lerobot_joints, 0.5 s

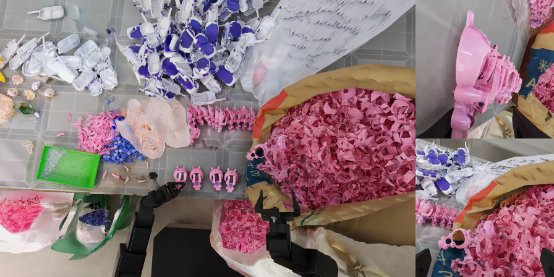R joints -32 38 28 -135 -10 -27 80, 429 -228 339, 96 -1 -28, 8 -96 28, 99. L joints 9 -18 -10 99 85 33 -56, 432 128 44, 45 -75 -48, 25 -42 88, 51. Camera 449 9 1509, 13 1 -99, 5 -100 0
{"right_j1.pos": -32.2, "right_j2.pos": 37.8, "right_j3.pos": 27.8, "right_j4.pos": -134.8, "right_j5.pos": -10.0, "right_j6.pos": -27.3, "right_j7.pos": 80.3, "right_grip.pos": 99, "left_j1.pos": 9.0, "left_j2.pos": -17.9, "left_j3.pos": -10.1, "left_j4.pos": 99.3, "left_j5.pos": 85.0, "left_j6.pos": 32.9, "left_j7.pos": -56.0, "left_grip.pos": 51}

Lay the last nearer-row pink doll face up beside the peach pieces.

{"right_j1.pos": -32.2, "right_j2.pos": 37.8, "right_j3.pos": 27.8, "right_j4.pos": -134.8, "right_j5.pos": -10.0, "right_j6.pos": -27.3, "right_j7.pos": 80.3, "right_grip.pos": 99, "left_j1.pos": 13.3, "left_j2.pos": -24.6, "left_j3.pos": -18.6, "left_j4.pos": 108.0, "left_j5.pos": 72.6, "left_j6.pos": 40.1, "left_j7.pos": -57.1, "left_grip.pos": 41}
